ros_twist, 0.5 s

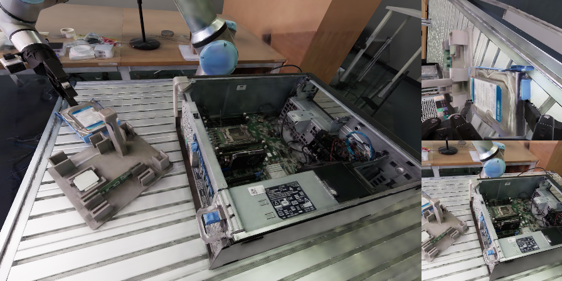R 494 122 47, -45 68 -57, 31 -48 -82, 71. Camera 267 688 414, -28 -64 -72, -95 29 12

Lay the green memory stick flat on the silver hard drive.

twist: {linear: {x: 0.001, y: -0.003, z: 0.004}, angular: {x: -0.01, y: 0.00, z: 0.00}}
gripper: {position: 0.070}
